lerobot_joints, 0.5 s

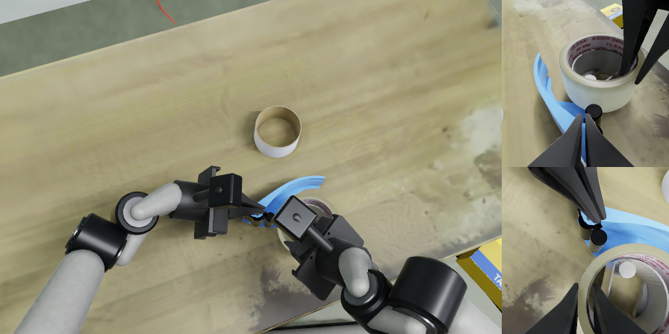R joints 4 19 -46 -135 12 80 7, 348 71 70, 39 43 -81, 75 -66 1, 12. L joints -20 53 -41 -84 27 -26 -68, 403 123 64, -7 -91 -40, -99 10 -4, 3. Camera 252 166 726, 32 -5 -95, -7 -100 4
{"right_j1.pos": 3.5, "right_j2.pos": 19.4, "right_j3.pos": -46.0, "right_j4.pos": -134.9, "right_j5.pos": 12.0, "right_j6.pos": 80.1, "right_j7.pos": 6.8, "right_grip.pos": 13, "left_j1.pos": -20.4, "left_j2.pos": 53.3, "left_j3.pos": -40.7, "left_j4.pos": -84.5, "left_j5.pos": 27.4, "left_j6.pos": -26.2, "left_j7.pos": -67.6, "left_grip.pos": 3}

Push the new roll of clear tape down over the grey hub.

{"right_j1.pos": 10.1, "right_j2.pos": 13.6, "right_j3.pos": -45.7, "right_j4.pos": -134.1, "right_j5.pos": 7.6, "right_j6.pos": 81.4, "right_j7.pos": 10.7, "right_grip.pos": 0, "left_j1.pos": -19.9, "left_j2.pos": 53.6, "left_j3.pos": -41.3, "left_j4.pos": -84.1, "left_j5.pos": 26.6, "left_j6.pos": -25.9, "left_j7.pos": -67.4, "left_grip.pos": 3}
